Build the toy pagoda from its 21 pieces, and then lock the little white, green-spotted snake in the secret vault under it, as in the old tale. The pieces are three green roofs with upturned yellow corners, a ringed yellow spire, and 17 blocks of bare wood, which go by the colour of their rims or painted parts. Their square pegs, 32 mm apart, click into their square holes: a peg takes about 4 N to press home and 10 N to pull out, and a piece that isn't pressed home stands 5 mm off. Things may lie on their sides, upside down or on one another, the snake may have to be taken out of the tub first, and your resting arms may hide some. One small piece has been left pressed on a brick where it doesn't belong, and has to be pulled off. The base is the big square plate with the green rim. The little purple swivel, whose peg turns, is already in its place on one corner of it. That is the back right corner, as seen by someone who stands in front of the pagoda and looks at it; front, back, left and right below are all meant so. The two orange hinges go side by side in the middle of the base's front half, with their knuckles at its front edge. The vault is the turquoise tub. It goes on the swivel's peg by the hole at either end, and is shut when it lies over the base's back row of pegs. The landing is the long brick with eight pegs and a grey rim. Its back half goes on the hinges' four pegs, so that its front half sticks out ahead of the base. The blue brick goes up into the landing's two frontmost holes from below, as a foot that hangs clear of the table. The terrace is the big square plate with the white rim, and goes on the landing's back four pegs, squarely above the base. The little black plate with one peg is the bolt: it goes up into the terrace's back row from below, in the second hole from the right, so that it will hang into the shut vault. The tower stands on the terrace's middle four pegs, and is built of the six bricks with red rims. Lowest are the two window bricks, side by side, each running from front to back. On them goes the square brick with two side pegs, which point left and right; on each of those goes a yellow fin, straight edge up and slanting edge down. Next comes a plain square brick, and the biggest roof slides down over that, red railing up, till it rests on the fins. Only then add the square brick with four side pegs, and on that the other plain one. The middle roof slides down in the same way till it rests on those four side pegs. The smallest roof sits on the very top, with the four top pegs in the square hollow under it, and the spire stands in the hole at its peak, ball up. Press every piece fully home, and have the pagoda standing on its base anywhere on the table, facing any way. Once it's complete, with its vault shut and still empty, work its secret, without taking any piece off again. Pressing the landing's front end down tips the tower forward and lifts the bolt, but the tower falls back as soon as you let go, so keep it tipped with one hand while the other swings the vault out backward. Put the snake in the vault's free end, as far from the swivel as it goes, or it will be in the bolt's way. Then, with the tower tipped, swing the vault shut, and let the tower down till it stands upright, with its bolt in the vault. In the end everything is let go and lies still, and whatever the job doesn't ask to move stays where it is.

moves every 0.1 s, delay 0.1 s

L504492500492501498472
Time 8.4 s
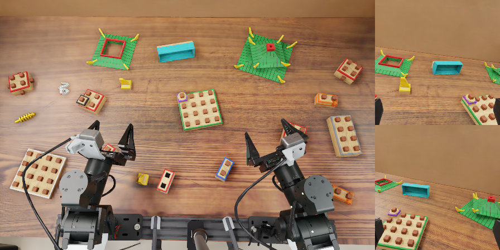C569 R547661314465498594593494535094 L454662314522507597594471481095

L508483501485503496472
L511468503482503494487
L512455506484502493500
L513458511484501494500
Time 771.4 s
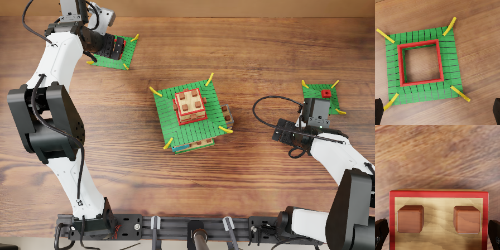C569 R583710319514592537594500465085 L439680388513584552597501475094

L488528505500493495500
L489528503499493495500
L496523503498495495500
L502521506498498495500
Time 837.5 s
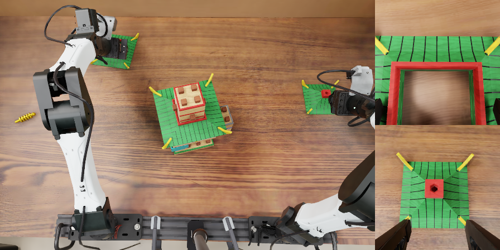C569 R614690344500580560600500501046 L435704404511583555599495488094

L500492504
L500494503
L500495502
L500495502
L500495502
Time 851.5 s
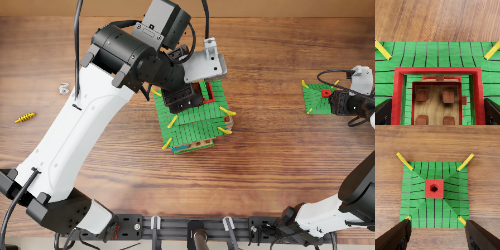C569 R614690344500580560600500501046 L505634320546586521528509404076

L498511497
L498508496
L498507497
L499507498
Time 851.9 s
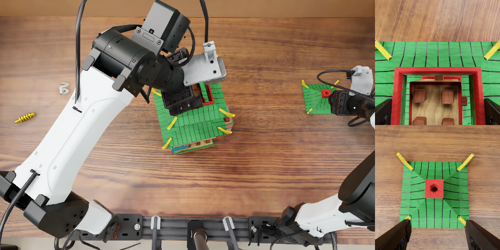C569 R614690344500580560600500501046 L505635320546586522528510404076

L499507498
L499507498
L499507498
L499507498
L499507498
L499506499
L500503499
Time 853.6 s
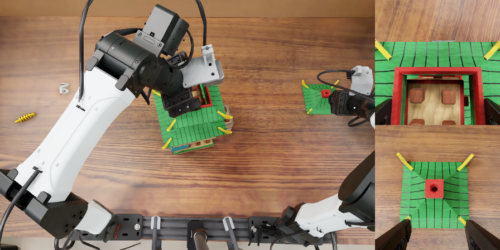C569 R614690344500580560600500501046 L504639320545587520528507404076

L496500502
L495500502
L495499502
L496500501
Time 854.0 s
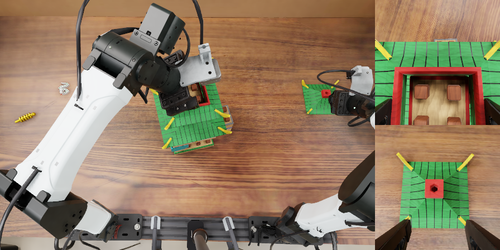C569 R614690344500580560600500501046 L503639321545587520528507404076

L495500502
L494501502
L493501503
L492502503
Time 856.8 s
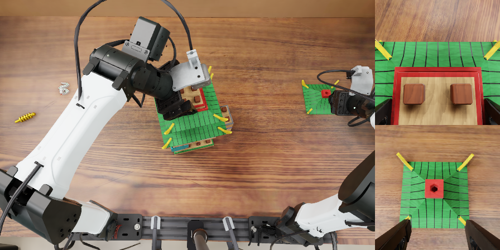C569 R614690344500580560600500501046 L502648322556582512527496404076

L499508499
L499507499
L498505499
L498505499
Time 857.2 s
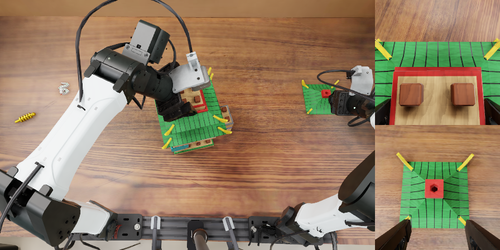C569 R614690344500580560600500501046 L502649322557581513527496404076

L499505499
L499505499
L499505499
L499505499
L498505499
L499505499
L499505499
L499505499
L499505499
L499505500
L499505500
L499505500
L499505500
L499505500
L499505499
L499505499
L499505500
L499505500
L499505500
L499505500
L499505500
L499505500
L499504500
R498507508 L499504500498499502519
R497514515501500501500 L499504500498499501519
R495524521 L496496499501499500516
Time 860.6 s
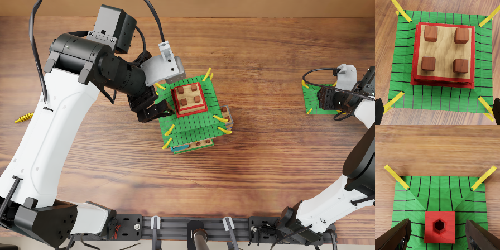C569 R612703354499579561600501501046 L487639320551584515535495406093

R502503505 L474502531507500507500
R502503505 L479501526506500507500
R502503505 L477500526507500508500
R502503505 L473500527507499509500
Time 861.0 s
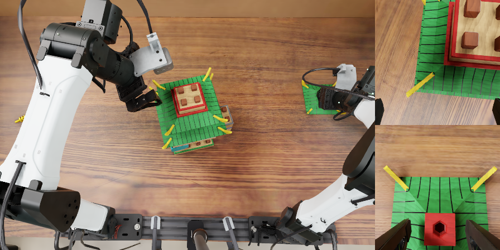C569 R612703354499579561600501501046 L480642328545587517538499407093

R502502505 L467503530507498511500
R502502505 L474501525506499509500
R501502504 L472501524506500510500
R501502504 L469501525506500510500
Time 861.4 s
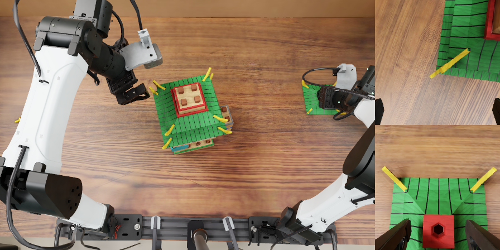C569 R613703355499579561600500501046 L471647334536591519541503409093

R501502504 L463504527505499511500
R501501503 L471502522505500509500
R501501503 L470502521504500510460
R501501503 L467502521504500510460
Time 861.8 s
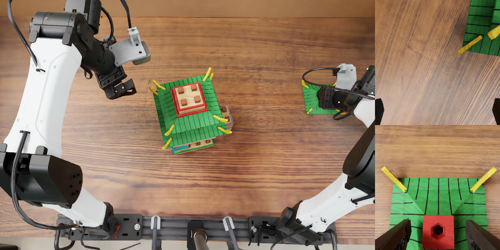C569 R613703355499579561600500501046 L461652339526594520544506410083

R500501503 L460504523503499512468
R501501503 L468502519503500510486
R501501503 L467502518503501510493
R501501503 L464502517503501510500
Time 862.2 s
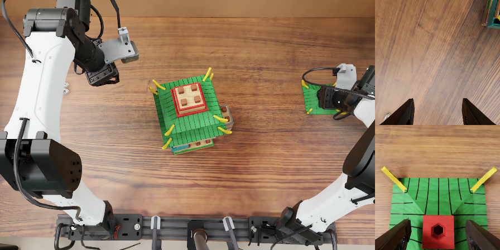C569 R613703355499579561600500501046 L451656344516597518546509412040

R501501503 L457505518502500511500
R501501503 L466502516502501510500
R500501503 L466502515502501510500
R500501502 L463502515501501510500
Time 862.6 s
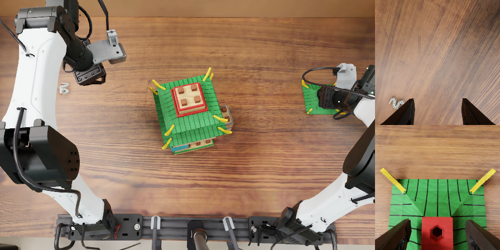C569 R613703355499579561600500501046 L440661346507599515548510413040

L456504515500500511500
L464503513501501510500
L464503510500501510500
L461503509499501510500
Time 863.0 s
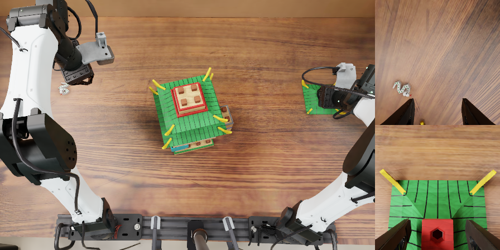C569 R613703355500579561600500501046 L429665347498599512549511413040

L454507509498501511500
L462504509499501509500
L463503507499502509500
L461502507499502510500
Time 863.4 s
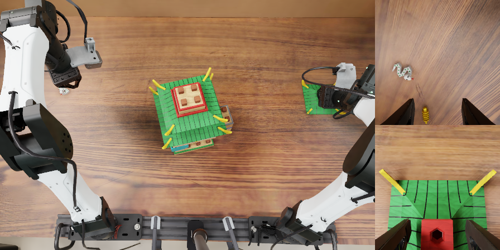C569 R613703355500579561600500500046 L418670347490599506550510414040

L454505505497501511500
L461503506498501509500
L461503504497502509500
L460503501497502509500
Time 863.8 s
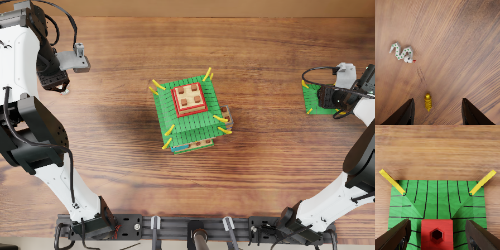C569 R613703356500579561600500500046 L407674346483599499551508414040

L454505499495502510500
L462504501496502508500
L462504499496502508500
L461504497495502508500
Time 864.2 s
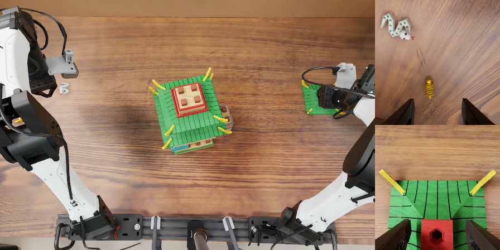C569 R613703356500579561600500500046 L396678344477597492551505414040

L454505494494501509500
L461504497495502508500
L465509497496502507500
L468510500497503506500
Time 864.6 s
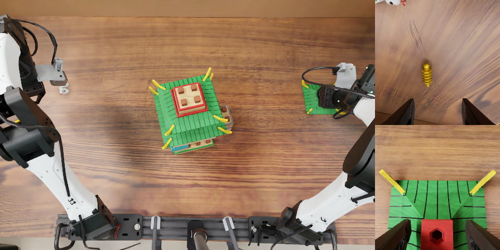C569 R613703356500579561600500500046 L386682340471595484552502415040

L470513498497503505500
L473515496496502504500
L481511498496502503500
L487512499496503502500
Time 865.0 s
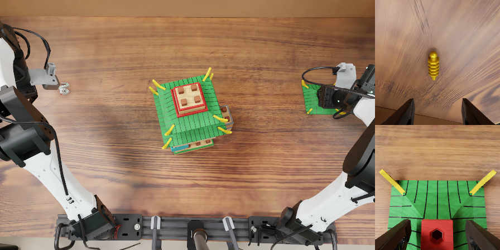C569 R613703356500579561600500500046 L378685339467593483552503415040

L490513502498503501500
L491514502499503501500
L491514501
L492513500
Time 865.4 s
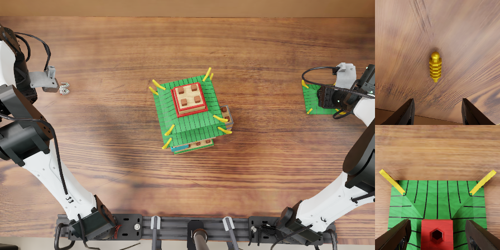C569 R613703356500579561600500500046 L376688339466592482552503414040

L492512501
L492512501
L492512501
L493509501
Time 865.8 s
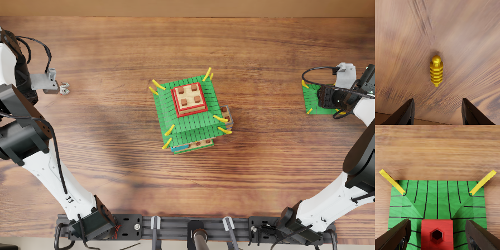C569 R613703356500579561600500500046 L375691339466592482551503414040

L494506501
L494505501
L494504501
L494504501
L495504501
L495504501
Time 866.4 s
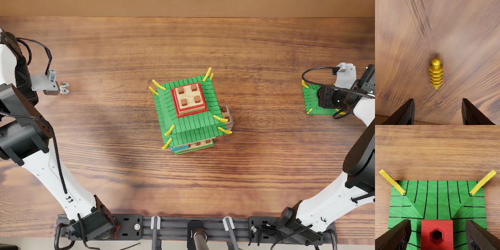C569 R613703356500579561600500500046 L375692339466592482551502414040

L495503501
L496503501
L496503502
L496503501
L496503501
L496502502
L496502501
L496502501
L496502502
L496502501
L497502502
L496502502
L496501502
L496501502
L496501502
L496501502
L496501502
L496501502
R500500500500500500460 L496501502
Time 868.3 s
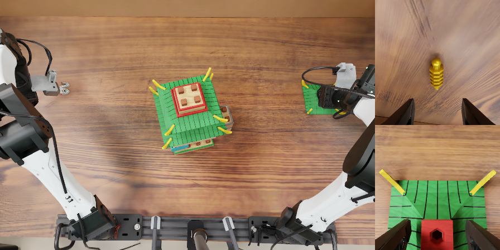C569 R613703356500579561600500500046 L374693339466592481551501414040

R500500500500500500460 L497500502
R500501499500500500476 L497498502
R500502498499500500476 L497497503
R500502498499500500476 L497497503
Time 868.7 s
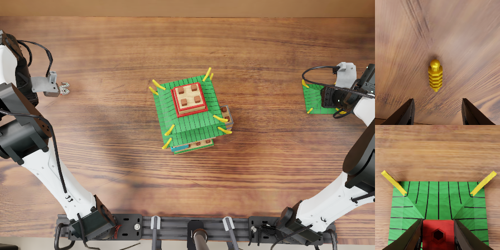C569 R613703356500579562600500501024 L374694339466592481550500414040

R500502498 L497497503
R500502498 L497497503
R500502498 L497497503
R500502498 L497497503
R500502498 L498497503
R500502498 L498497503
R500502498 L498498503
R500502498 L498498502
R500502498 L499498502
R500502498 L499498502
R500502498 L499498502
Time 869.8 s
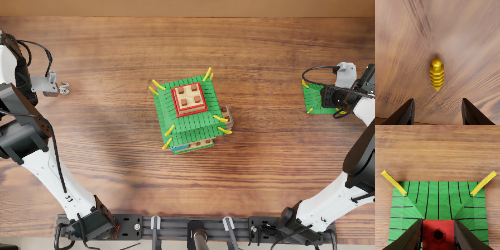C569 R613703356500579562600500501024 L374694339466592481550501413040

R500502498 L499498502
R500501498 L499498502
R499501499 L499498502
R499501499 L499498501
R499501499
R499501499
R499501499
R499501499
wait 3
R499487499
R499472499
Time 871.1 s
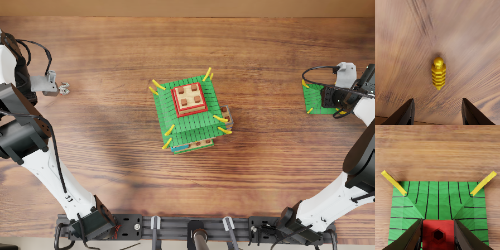C569 R613703356499579561600500501024 L373693339465592481550501413040

R495451508
R492433519505499498490
R485418535510499496490
R491428533513500496490
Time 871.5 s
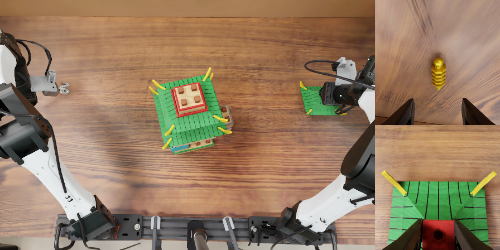C569 R609697354496585553600504502024 L373693339465592481550501413040

R486428533513500496490
R480429527509501498490
R471420530510500498490
R480434525511501498490
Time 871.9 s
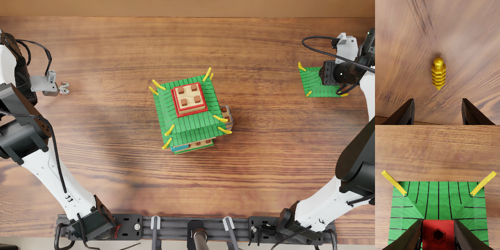C569 R602680363496584555600502504024 L373693339465592481550501413040

R479436519511501499490
R475433513509502499490
R466419513511501499490
R475433513512501499490
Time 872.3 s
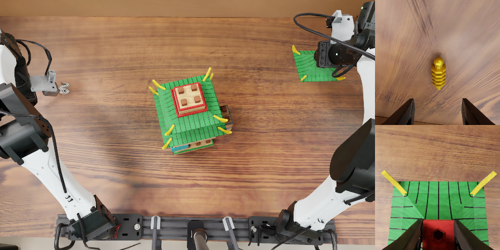C569 R593666367496583556600501506024 L373693339465592481550501413040

R476435507511502500490
R473433499509502500490
R464421498512501500490
R459420493513500501490
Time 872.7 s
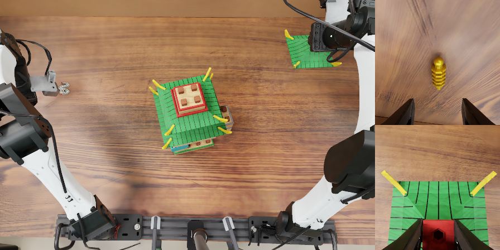C569 R583650368496582557600500507024 L373693339465592481550501413040

R460424486512501502490
R465435483511502502490
R468444483511502502490
R470453480509502503490
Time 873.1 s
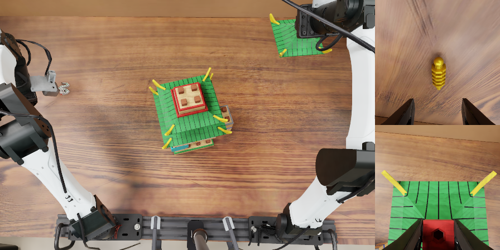C569 R568634365493580560599501510024 L373693339465592481550501413040

R480458485509503503490
R478462483509503503490
R474467480509502503490
R466470476508501503490
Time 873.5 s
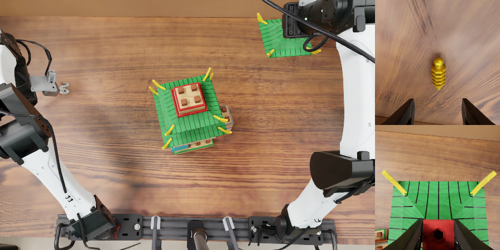C569 R558630361493580560599501511024 L373693339465592481550501413040

R476473479507502503490
R478480477505503503490
R477484476504503503490
R470485471504501503490
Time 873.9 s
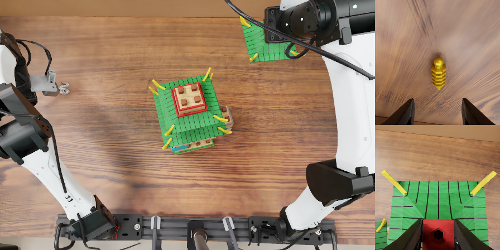C569 R547627355491579561599502513024 L373693339465592481550501413040

R479483476505502503490
R482483475505503503490
R482484472504503503490
R476485467504502504490
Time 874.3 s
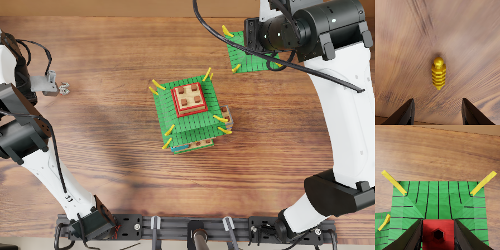C569 R536626348489580560599502515024 L373693339465592481550501413040

R483484475505502504490
R486485474505503504490
R486486470505503504490
R481487464505502504490
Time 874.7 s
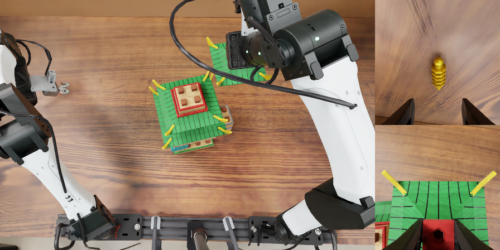C569 R527626340488580559599503517024 L373693339465592481550501413040

R488485472505503504490
R491485472506503505490
R491486470506503505490
R487486463506502505490
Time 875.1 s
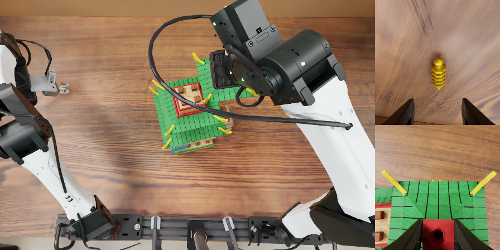C569 R520626330486580559598503519024 L373693339465592481550501413040

R492485472506503506490
R496486472506503506490
R496488469506503506490
R493488461506502506490
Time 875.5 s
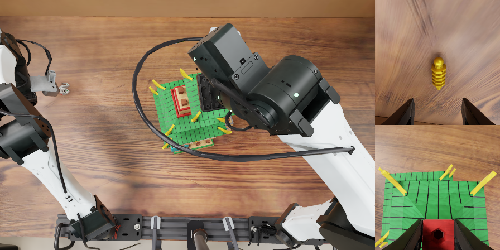C569 R513625319484578560597504522024 L373693339465592481550501413040

R498487471506503506490
R501488474506504508490
R503489474506503508490
R502490472506502508490
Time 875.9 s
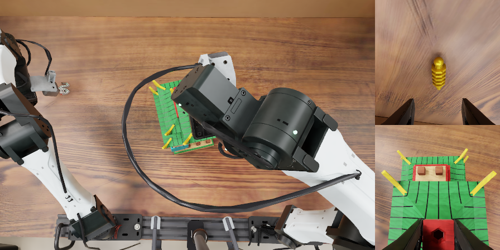C569 R509625308480577561597505525024 L373693339465592481550501413040

R504489477506503508490
R506490486505504507490
R506495494504504506490
R507500499504504505490
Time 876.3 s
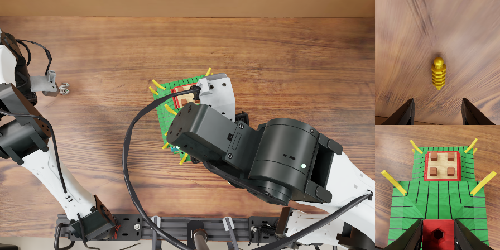C569 R507625300477574563596507527024 L373693339465592481550501413040

R505501500504503505490
R505500500504502505490
R504498500504502505490
R505498500503502505490
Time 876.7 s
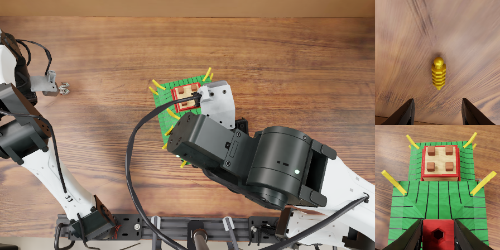C569 R508629299478574563596506526024 L373693339465592481550501413040

R504498500503502506490
R504497500503502506490
R504494500503502505490
R503491501503502505490
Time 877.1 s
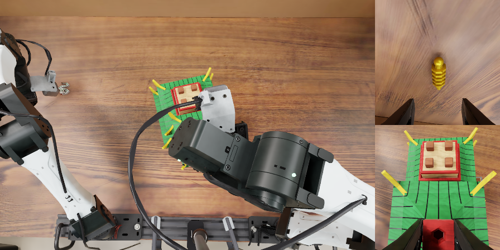C569 R508631299478574563596507526024 L373693339465592481550501413040

R503490501503502505490
R503490502504502505490
R503490502504502505490
R503490502503502505490
R503491502503502505490
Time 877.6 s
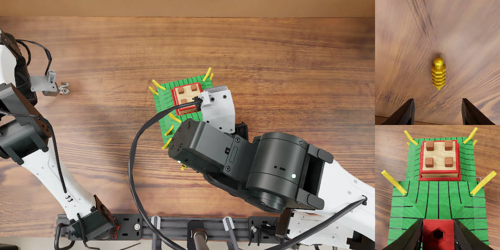C569 R508631299478574564596506526024 L373693339465592481550501413040

R503491501503502505490
R503491501503501505490
R503491501503501505490
R503491502503501505490
R503490502503501505490
R503490501503502505490
R503491501503502505490
R503490502503502505490
R503490502503501505490
R503490502503501505490
R504490502503501505490
R503490502503502505490
R503490502503502505490
R503490502503502505490
R503490502503501505490
R503490502503501505490
R504492501503501504490
R503493502502501503490
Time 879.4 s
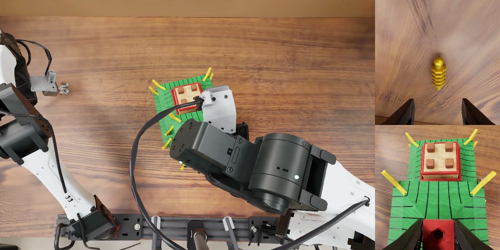C569 R508630299477573564596508526024 L373693339465592481550501413040

R503494502502501503490
R502494502502501503490
R500495511502501503490
R498495520502501503490
R496497528
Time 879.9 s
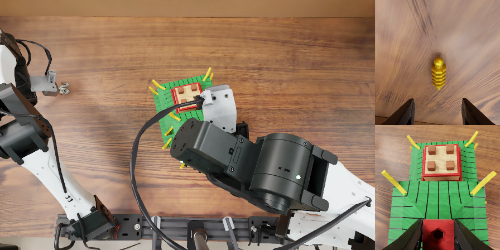C569 R508629300476572565596510525024 L373693339465592481550501413040

R494500532
R491502533
R490500533500497501490
R490495532501496502490
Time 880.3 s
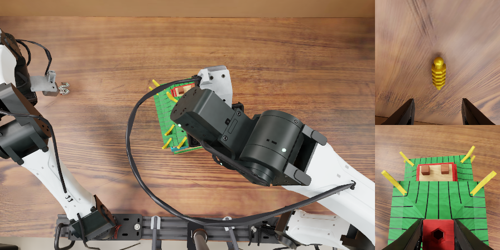C569 R507631310478572566597509522024 L373693339465592481550501413040

R490492530502496503490
R491491523502496503490
R493492519501497503490
R493491517502497503490
